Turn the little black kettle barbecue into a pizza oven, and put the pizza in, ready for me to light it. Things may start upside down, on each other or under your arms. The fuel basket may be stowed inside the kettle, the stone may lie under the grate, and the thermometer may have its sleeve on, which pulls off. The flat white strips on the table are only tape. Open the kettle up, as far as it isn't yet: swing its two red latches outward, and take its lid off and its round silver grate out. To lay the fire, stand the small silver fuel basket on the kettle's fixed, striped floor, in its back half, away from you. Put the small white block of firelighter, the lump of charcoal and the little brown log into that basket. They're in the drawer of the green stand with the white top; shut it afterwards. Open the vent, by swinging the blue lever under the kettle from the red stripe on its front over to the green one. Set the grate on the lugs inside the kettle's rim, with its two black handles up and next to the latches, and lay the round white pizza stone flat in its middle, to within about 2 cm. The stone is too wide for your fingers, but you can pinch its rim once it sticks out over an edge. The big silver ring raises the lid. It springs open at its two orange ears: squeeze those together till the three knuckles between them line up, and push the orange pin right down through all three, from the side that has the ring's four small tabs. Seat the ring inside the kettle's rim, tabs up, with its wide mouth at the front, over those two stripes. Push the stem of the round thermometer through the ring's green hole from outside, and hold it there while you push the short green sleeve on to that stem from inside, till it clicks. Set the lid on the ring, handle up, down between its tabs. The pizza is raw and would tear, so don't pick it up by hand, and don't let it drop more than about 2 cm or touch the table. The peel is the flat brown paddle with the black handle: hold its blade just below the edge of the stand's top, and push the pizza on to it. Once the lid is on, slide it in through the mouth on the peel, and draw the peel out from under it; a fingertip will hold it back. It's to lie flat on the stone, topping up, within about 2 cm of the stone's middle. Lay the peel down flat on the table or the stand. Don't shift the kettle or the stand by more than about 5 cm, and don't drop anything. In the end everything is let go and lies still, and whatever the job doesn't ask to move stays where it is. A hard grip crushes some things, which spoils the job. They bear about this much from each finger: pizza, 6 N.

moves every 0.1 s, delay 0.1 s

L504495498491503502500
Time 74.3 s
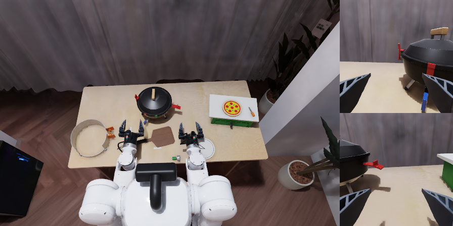C560 R527789397488512599599507511086e538762256 L443780396502511599600495499085e439762254

L508490496482507504500
L511496495482509505460
L512511495483509505460
L510523496485508504460
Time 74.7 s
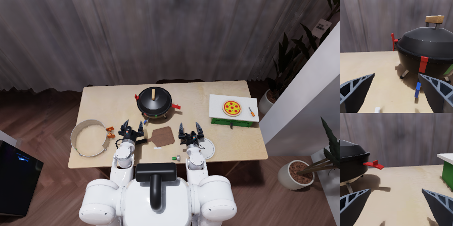C560 R527789397488512599599507511086e538762256 L447783394511536593599498489053e436762255

L507523499489506503460
L504519499492504502460
L504512499495503502475
L502505500498501501495
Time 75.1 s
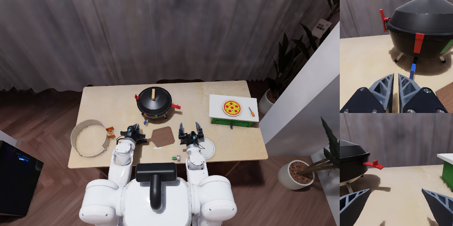C560 R527789397488512599599507511086e538762256 L449790393515547587599500483000e433763258

L501502500
hold
hold
L503506514
L506513527
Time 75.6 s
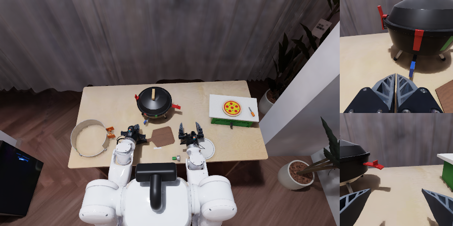C560 R527789397488512599599507511086e538762256 L449791395515548587599500483000e433763261

L505510523
L508509517
L513510516501501500500
L520507505
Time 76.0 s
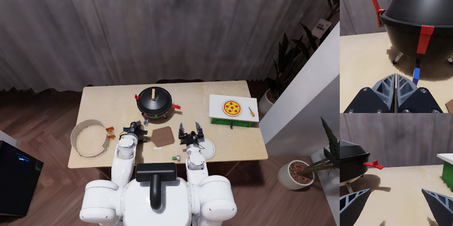C560 R527789397488512599599507511086e538762256 L453796403515547587598500483000e436764267

L522503493
L525501487
L526500487
L527500489
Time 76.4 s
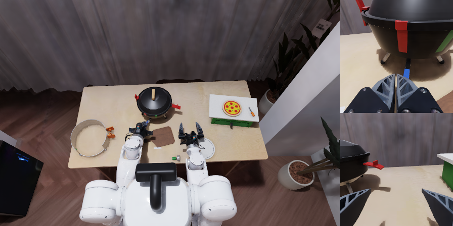C560 R527789397488512599599507511086e538762256 L462796400515547587598500483000e440764266

L528500491
L526500494
L523500496
L521501498
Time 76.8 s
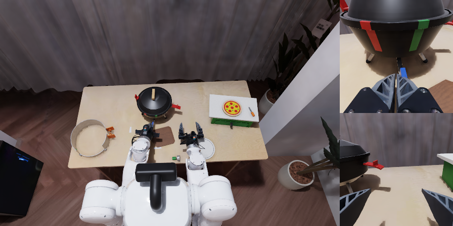C560 R527789397488512599599507511086e538762256 L471796398515547587598500483000e444764265

L521501498
L513500499
L506499500
L497495492
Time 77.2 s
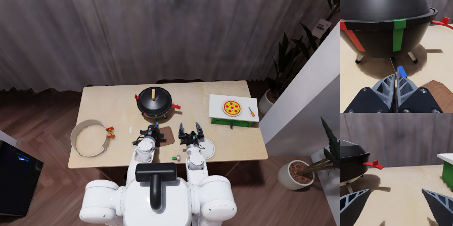C560 R527789397488512599599507511086e538762256 L475796398516547587598500482000e446764264

L494492486
L493493484
L497496490
L497497492
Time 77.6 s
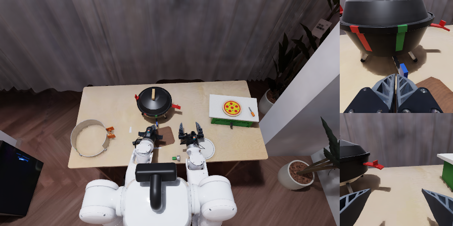C560 R527789397488512599599507511086e538762256 L473793393515547587598500483000e445763260

L497497491
L497497491
L497497492
L498497493
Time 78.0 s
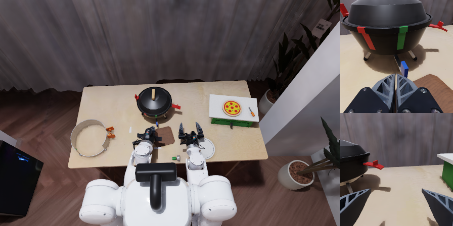C560 R527789397488512599599507511086e538762256 L472792390516547587598500482000e444763257

L497498493
L497498493
L498499495
L499500497
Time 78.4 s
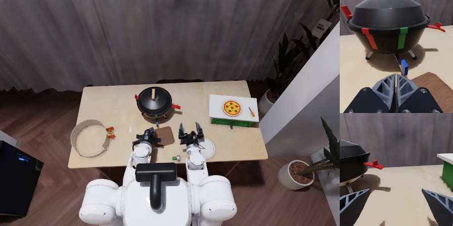C560 R527789397488512599599507511086e538762256 L472791388516547587598500482000e443763255

hold
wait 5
L478497499494506493500
L457495498488512485500
L434484503490510485500
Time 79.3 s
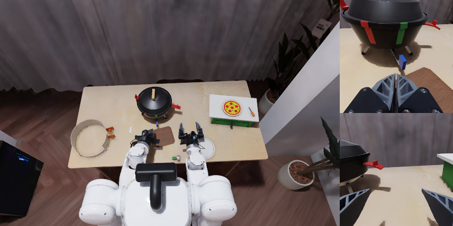C560 R527789397488512599599507511086e538762256 L465791386530552580595486473000e436762256

L434479503492509485500
L436474506495505487500
L437470510497502489500
L450463518499497493500
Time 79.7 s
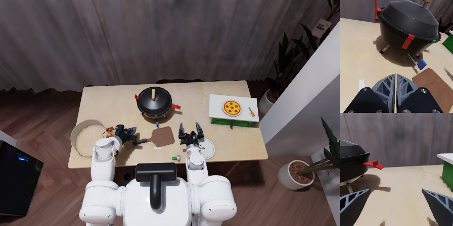C560 R527789397488512599599507511086e538762256 L442781386550550571586463466000e419761264

L456458527501492498500
L480458540501491504500e481493537
L494461550500491510500e461480546
L514471553497495515500
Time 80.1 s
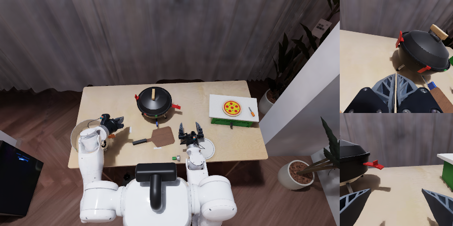C560 R527789397488512599599507511086e538762256 L431766400538552576591466477000e409756279

L522481554494496519500
L530488555491499520500e479452584
L532489555491501520500e495445586
L524492548492501517500
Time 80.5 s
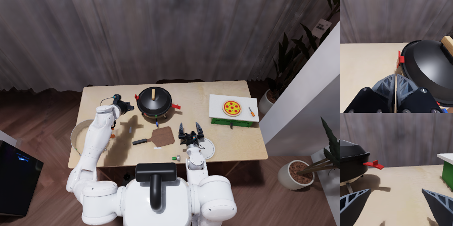C560 R527789397488512599599507511086e538762256 L441761422521569569598487484000e400741305

L522494539493501514500
L516497526495501510500
L510497517497501506500
L503500508499500503500
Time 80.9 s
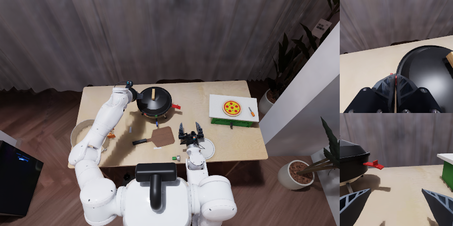C560 R527789397488512599599507511086e538762256 L447760433512577563598499483000e404728323

L501499503
hold
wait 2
L500515501
L500530500
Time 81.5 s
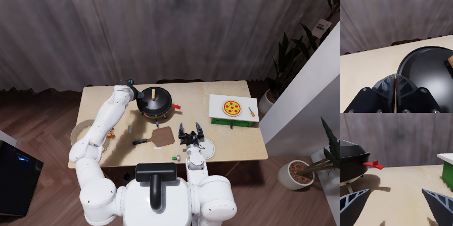C560 R527789397488512599599507511086e538762256 L447761434511576564598500483000e404726324

L499532497
L493520499e491491500
L489511502e488485501
L481506503
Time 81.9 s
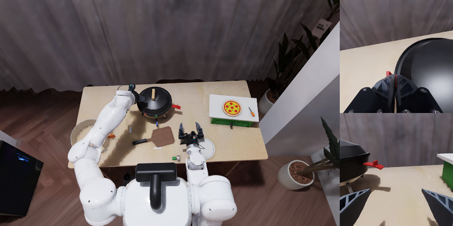C560 R527789397488512599599507511086e538762256 L446770434511576563598500483000e402726323

L481504503
L479505504
L480508504e491488500
L483512503e492488501
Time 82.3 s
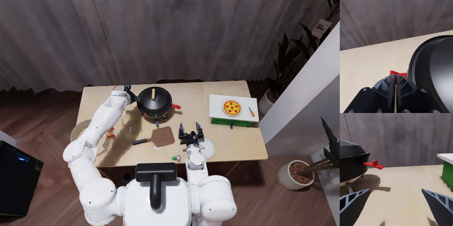C560 R527789397488512599599507511086e538762256 L439773435512576564598499482000e399722323

L483514503
L487517502
L490518501
L494520500
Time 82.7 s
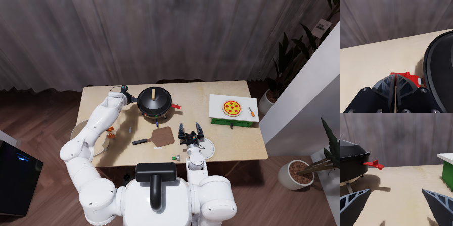C560 R527789397488512599599507511086e538762256 L435778436511576564598500482000e398721323

L497522499
L499515499
L500507498
L489486496499500500514
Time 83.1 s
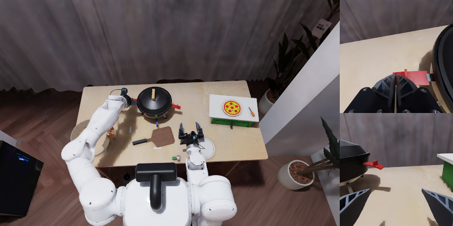C560 R527789397488512599599507511086e538762256 L433783435511577563598500482001e396721321

L478471492500500500512
L469459494501499500521
L471460492501499500512e476476488
L483475496501500500507e485482494
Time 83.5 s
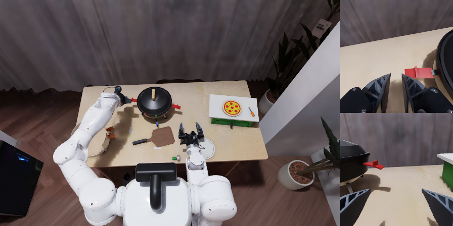C560 R527789397488512599599507511086e538762256 L423769432511577563599500483023e391717318

L493491499
L501501499
hold
hold
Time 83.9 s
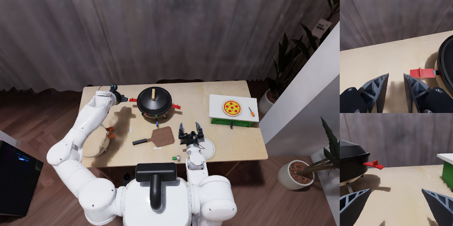C560 R527789397488512599599507511086e540762256 L423768432511577563598500483023e388714317

R498496502501500500500e503501502
R491485508504499501500e513502507
R481472515508497502500e526503515
R473465517510495502500e537502522
R470468513509494502500e545499527
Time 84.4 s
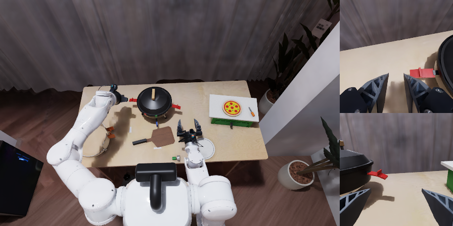C560 R520779401485502599598510514086e551761263 L423768432511577563598500483023e388714317

R472478507506494502500e551494530
R479492501502495502500e554488532
R490507495498497500500e553482531
R504520490495499498500e550478528
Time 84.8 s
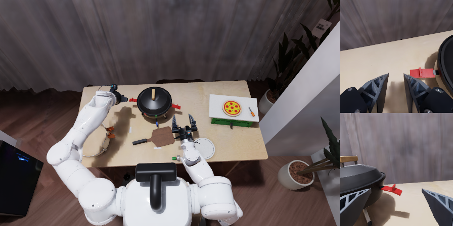C560 R515777402482499598598513518086e568758273 L423768432511577563598500483023e388714317

R517528488493502496500e544475524
R526530488492504495500e537476519
R526525489493503495500e527479514
R518516493495502496500e517486508
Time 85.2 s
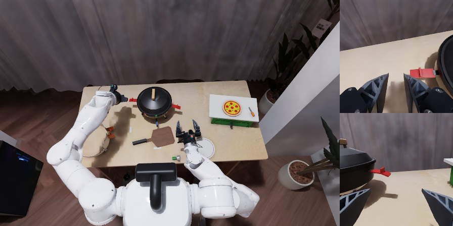C560 R526789397488511599599508511086e582750281 L423768432511577563598500483023e388714317

R507506497e506494503
hold
hold
hold
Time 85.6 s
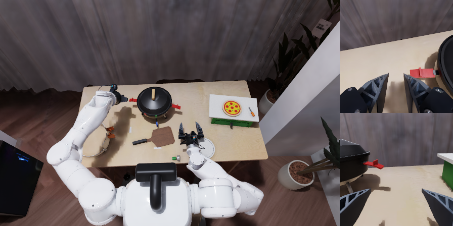C560 R527789397488513599599507511086e585748284 L423768432511577563598500483023e388714317

hold
R490475505496501499500
R480451511492503498500
R466435520494502500500
R458441523494502501500
R453448525495502500500
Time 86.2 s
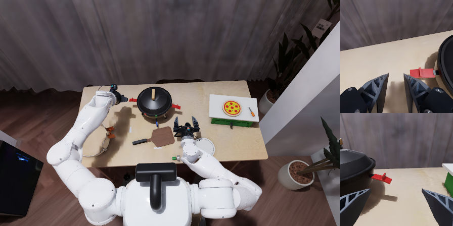C560 R516772402493527596600505506086e579749291 L423768432511577563598500483023e388714317

R451451527495502500500
R448458528494502500460
R447461529494502500460
R445468530494502499469
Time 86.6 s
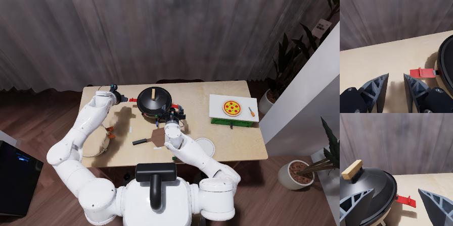C560 R495755412497536593600504502055e558752307 L423768432511577563598500483023e388714317

R444474531493502499488
R451491527491502498500
R460505522490503498500
R478514513492503498500
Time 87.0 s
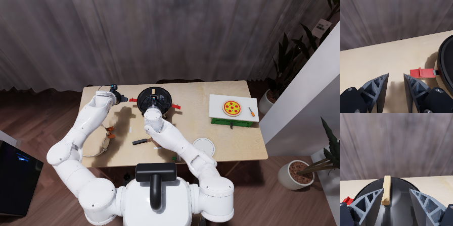C560 R475751422501547588600501499043e536748320 L423768432511577563598500483023e388714317

R490514507495502499500
R499510503
R499503501
hold
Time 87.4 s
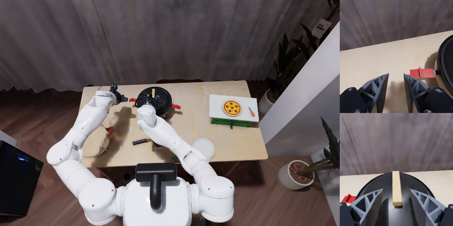C560 R473755423503550586600500497043e529745323 L423768432511577563598500483023e388714317

hold
R500503509500498500500
R501505515500497499500
R504506517
R502504510500499499500
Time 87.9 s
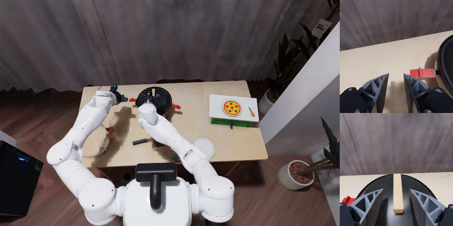C560 R473756428500551586600499500043e530744324 L423768432511577563598500483023e388714317

R501504508
R501504508
R501504508
R500504506
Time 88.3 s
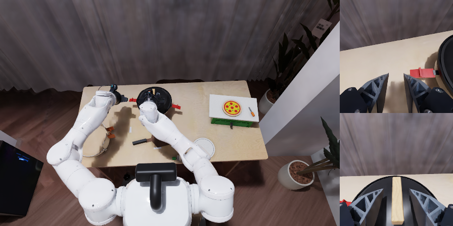C560 R473758431500551586600499500043e530742326 L423768432511577563598500483023e388714317

R500504506
R500504506
R500503506
R500501503501500500460
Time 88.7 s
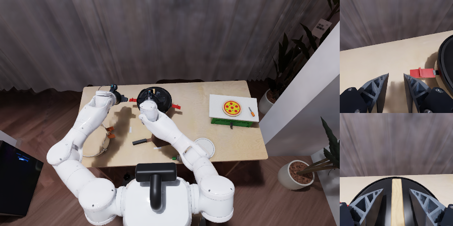C560 R473759433500551586600499500043e530742327 L423768432511577563598500483023e388714317

R500500501501500500460
R500500500500500500470
R500501500500500500485
R500501499500500500485
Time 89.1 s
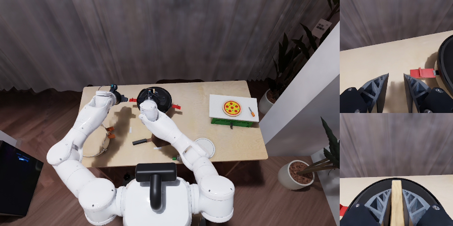C560 R473759433500551586600498500016e528739329 L423768432511577563598500483023e388714317

R500501499500500499485
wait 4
R500479508
R500457516
R507446532501502502490
R514452542501503502490
R529469546501504501490
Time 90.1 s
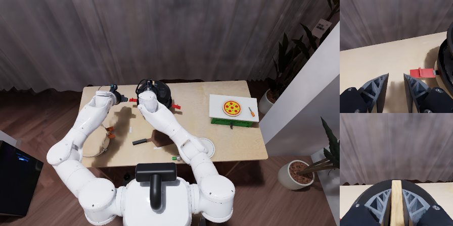C560 R476743446502551586600499499016e527730335 L423768432511577563598500483023e388714317

R538479545501504501490
R549496540500504500490
R553503536501504500490
R555514529501504500490
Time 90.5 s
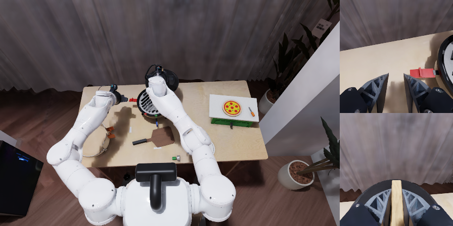C560 R494743461505551586600500495016e531722340 L423768432511577563598500483023e388714317

R553520525501503500490
R552528518500503500490
R551532513500503500490
R547538506500503500490
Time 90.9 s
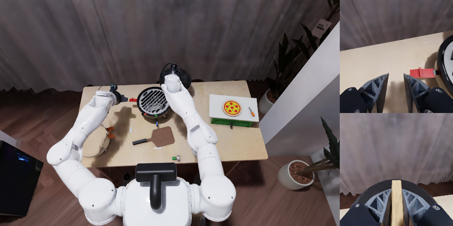C560 R511752468507550586600500492016e537721341 L423768432511577563598500483023e388714317

R545544501500503500490
R538548493500503500490
R533550487
R521546482500501500490
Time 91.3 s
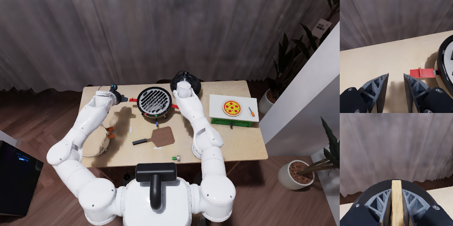C560 R529773466511551585599500487016e544728337 L423768432511577563598500483023e388714317

R513538481500502500490
R505524486
R502514491
R502504497
